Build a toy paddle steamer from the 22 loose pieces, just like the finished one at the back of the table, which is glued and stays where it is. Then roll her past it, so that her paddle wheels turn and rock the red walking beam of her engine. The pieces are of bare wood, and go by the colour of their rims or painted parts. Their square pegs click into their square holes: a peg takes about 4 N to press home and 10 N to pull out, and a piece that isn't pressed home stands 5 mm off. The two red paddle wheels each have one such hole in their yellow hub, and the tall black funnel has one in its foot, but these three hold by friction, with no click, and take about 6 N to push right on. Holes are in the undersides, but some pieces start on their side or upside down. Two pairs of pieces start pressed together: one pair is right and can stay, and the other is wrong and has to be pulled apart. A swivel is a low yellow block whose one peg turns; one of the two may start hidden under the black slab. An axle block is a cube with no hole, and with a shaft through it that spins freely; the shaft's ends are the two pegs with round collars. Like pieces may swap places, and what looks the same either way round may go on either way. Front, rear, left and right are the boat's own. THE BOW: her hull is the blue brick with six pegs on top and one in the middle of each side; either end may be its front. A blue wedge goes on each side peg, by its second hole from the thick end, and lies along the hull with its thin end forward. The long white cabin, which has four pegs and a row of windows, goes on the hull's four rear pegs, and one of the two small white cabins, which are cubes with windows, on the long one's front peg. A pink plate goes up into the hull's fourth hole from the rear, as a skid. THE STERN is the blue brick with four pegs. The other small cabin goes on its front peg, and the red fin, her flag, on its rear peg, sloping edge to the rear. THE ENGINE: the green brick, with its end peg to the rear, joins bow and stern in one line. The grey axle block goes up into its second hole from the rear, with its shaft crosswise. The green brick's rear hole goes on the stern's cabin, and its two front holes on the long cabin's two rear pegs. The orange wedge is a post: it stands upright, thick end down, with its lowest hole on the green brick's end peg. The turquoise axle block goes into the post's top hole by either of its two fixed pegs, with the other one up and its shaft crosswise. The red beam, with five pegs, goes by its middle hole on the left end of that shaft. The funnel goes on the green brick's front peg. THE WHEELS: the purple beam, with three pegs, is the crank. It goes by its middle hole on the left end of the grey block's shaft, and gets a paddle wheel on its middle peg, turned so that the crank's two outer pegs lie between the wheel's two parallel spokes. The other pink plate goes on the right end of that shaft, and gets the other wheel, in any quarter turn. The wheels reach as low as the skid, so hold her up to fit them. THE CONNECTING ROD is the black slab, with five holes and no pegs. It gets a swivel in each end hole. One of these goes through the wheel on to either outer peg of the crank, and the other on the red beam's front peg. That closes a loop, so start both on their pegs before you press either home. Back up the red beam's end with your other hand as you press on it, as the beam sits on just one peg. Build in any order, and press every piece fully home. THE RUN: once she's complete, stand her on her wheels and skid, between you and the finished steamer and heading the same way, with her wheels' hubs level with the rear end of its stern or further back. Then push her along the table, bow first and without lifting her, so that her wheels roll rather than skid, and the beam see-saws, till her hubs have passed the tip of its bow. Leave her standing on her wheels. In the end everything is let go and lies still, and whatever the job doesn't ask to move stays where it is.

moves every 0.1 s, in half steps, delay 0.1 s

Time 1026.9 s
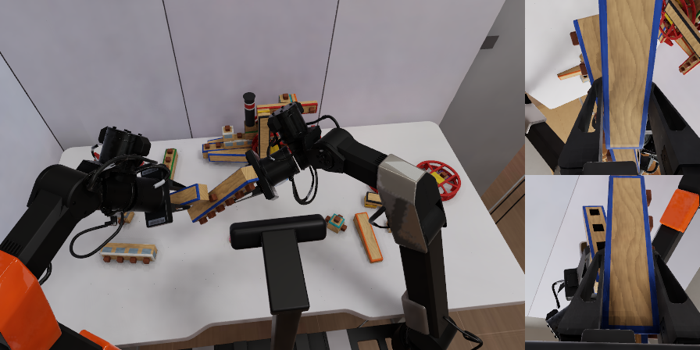C551 R479651359412539472544541420032 L463646353549572548478456587031

R460478495499502510490 L497444461515486466490
R474486497501502506490 L509482489510494483490
R488496498 L512502502503498494490
R492500499 L508504501
R494498501
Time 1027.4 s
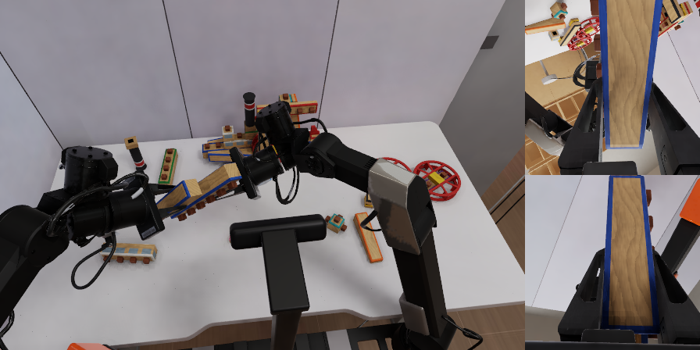C551 R472647357410534473541543419032 L463637347558557558460457581031

R496498501
R496496501
R496496501
R496498499
hold
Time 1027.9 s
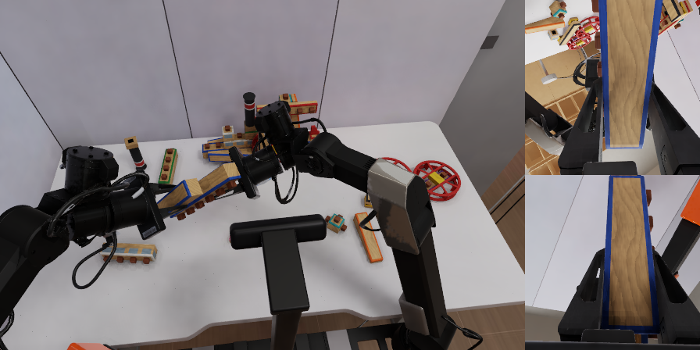C551 R471647357410534473540543419032 L463637347558556558460457581031

hold
hold
hold
L505508509500502500490
L512514516
L509512511
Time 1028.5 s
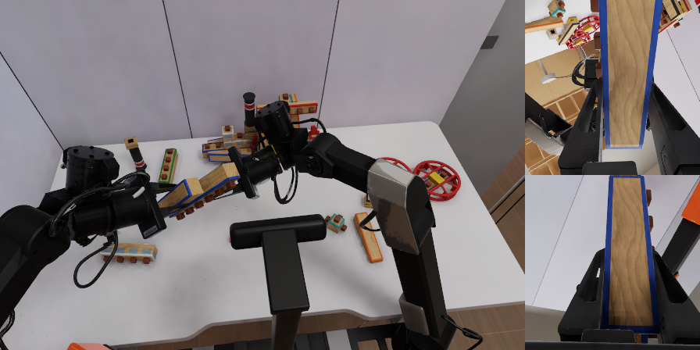C551 R471647357410534473540543419032 L464637348559556559460456581031

L505508505
L502504502
hold
hold
L501504504
L501506506
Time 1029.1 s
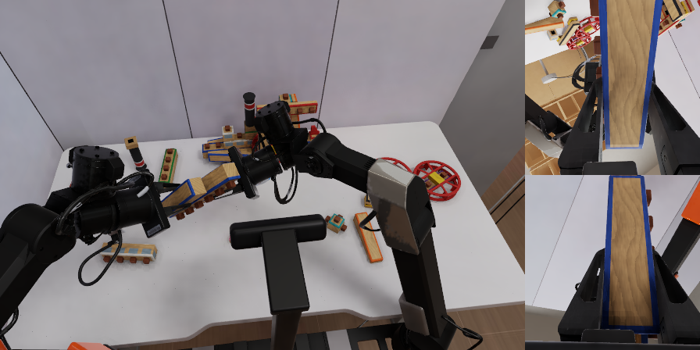C551 R471647357410534473540544419032 L465638349559556558461456581031

L501506506
L503504506
L503504506
L505504505
L503504504
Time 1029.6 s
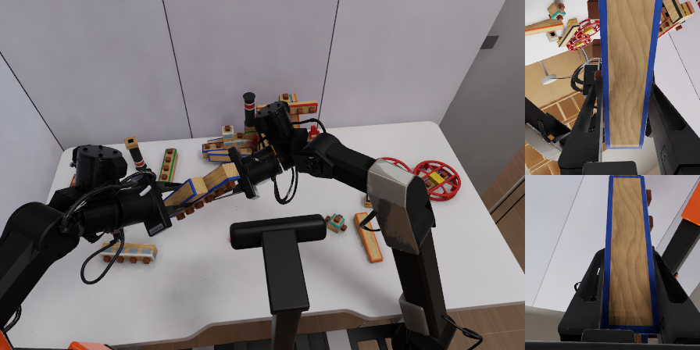C551 R471647357410534474540543419032 L465639350559556558461457581031

hold
hold
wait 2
L502502502
R500502498 L503504504
R499498494 L507508507
